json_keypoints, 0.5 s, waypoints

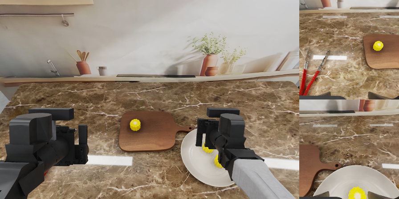R 449 -234 107, 81 -2 -58, -2 -100 0, 74. L 335 214 215, 74 -1 -67, -1 -100 1, 73. Camera 91 -7 706, 68 0 -73, 1 -100 0
{"right": {"points": [351.8, -231.0, 176.9, 450.4, -186.5, 106.9, 448.1, -280.5, 107.0]}, "left": {"points": [246.7, 215.6, 295.8, 334.9, 167.4, 215.3, 335.7, 260.8, 214.4]}}

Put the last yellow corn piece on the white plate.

{"right": {"points": [413.8, -57.4, 177.8, 482.3, 20.0, 100.9, 516.5, -67.3, 100.7]}, "left": {"points": [246.8, 215.6, 295.9, 335.0, 167.4, 215.3, 335.7, 260.8, 214.4]}}
